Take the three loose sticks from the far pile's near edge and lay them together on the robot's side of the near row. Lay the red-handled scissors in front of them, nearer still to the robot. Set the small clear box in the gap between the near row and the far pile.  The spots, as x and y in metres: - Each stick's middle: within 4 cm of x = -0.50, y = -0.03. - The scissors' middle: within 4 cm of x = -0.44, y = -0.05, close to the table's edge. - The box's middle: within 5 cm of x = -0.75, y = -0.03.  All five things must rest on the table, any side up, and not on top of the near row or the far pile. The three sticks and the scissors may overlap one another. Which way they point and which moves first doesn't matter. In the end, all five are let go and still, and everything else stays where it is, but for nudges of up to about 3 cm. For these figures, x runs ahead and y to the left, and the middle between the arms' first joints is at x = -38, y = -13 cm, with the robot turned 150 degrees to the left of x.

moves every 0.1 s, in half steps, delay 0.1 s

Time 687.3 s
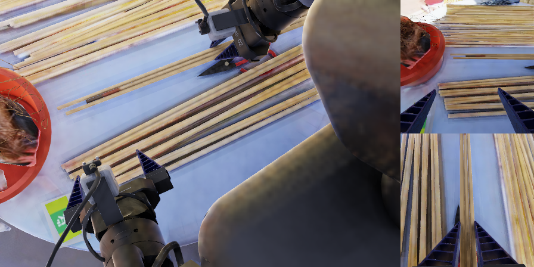C579 R510730329443579477462499592024e610649332 L466706276466557575591500542103e519644169

R567500363497492500490
R564498364497492500490
R559506370
R556516375498496499490
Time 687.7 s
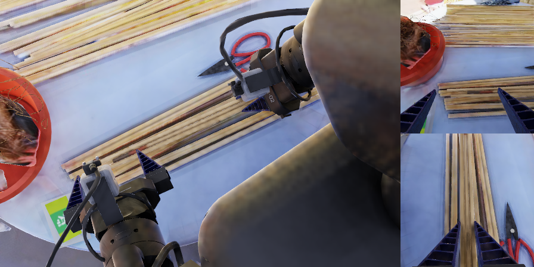C579 R523730303444579475458499591024e623651322 L466706276466557575591500542103e519644169

R527538411
R500556448
R493550483
R499536492
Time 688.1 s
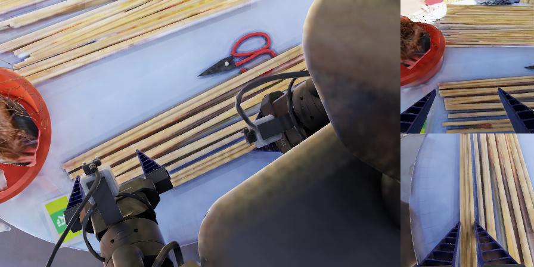C579 R527737288444579473456500590024e626655312 L466706276466557575591500542103e519644169

R501518498
R501506498
hold
hold
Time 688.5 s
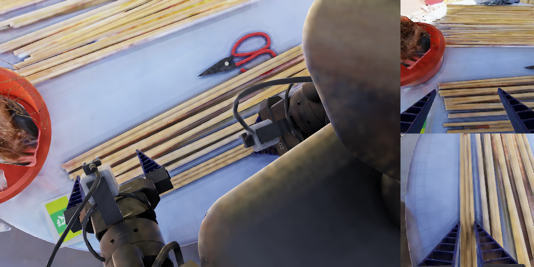C579 R527740287445579473456500590024e625657311 L466706276466557575591500542103e519644169

R500498500500498500540 L494506495498500499472
R500496500500498500540 L488510489498500499472
R501478498500500500540 L474518478497498500483
R504460498500500500540 L467524471496498499500
